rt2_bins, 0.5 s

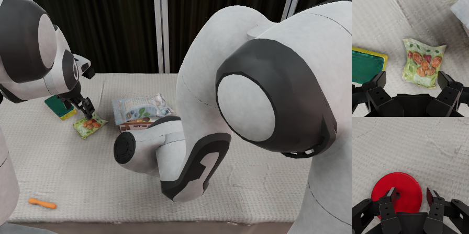R 345 -50 31, 33 -45 -83, -86 -50 -7, 52. L 531 322 64, 3 -1 -100, -49 -87 0, 85. Camera -112 -25 837, 63 2 -77, 3 -100 0

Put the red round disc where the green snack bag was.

0 128 128 128 128 128 128 99 138 145 131 128 128 197 0
